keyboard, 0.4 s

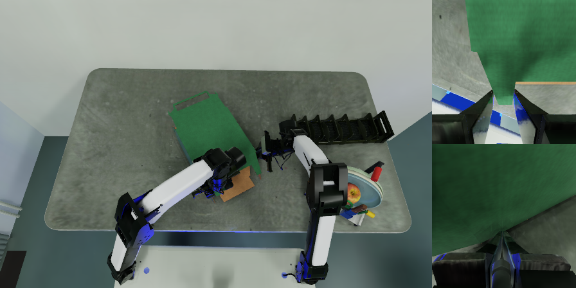R 162 942 411, -73 69 3, 2 -2 100, 0. L 14 847 237, -1 100 -2, 89 2 46, 25. Camera 959, 1 90 44, 100 -2 0

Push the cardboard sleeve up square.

R> f1 s2 L> d4 w2 x25
